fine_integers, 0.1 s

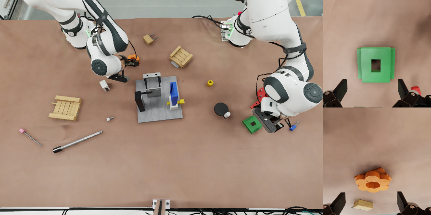R 200 -182 60, -63 17 -76, -27 -96 0, 88. L 584 529 56, 0 1 -100, -87 -49 0, 89. Camera 827 30 932, -34 -2 -94, 0 100 -2
20045,-18162,6017,-28365,3835,10453,8823,58448,52890,5594,-27040,15846,73,8880

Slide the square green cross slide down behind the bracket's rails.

20056,-18189,6016,-28365,3836,10448,8876,58115,52574,5730,-27092,15910,39,8880
